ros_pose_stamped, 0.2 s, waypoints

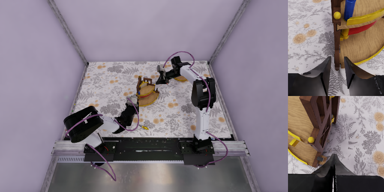R 440 -69 109, -5 89 -44, 100 8 5, 0. L 287 85 73, 95 -23 -23, -23 -97 0, 25. Camera -121 10 858, 51 2 -86, 1 -100 -2
right_pose: {position: {x: 0.4399, y: -0.0693, z: 0.1089}, orientation: {x: -0.567, y: -0.633, z: -0.374, w: 0.371}}
right_gripper: {position: 0.0000}
left_pose: {position: {x: 0.2872, y: 0.0853, z: 0.0726}, orientation: {x: 0.778, y: -0.091, z: 0.618, w: 0.074}}
left_gripper: {position: 0.0248}

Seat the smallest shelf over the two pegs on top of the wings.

right_pose: {position: {x: 0.4229, y: -0.0590, z: 0.1066}, orientation: {x: -0.571, y: -0.621, z: -0.363, w: 0.395}}
left_pose: {position: {x: 0.2872, y: 0.0853, z: 0.0725}, orientation: {x: 0.778, y: -0.091, z: 0.617, w: 0.074}}
left_gripper: {position: 0.0242}
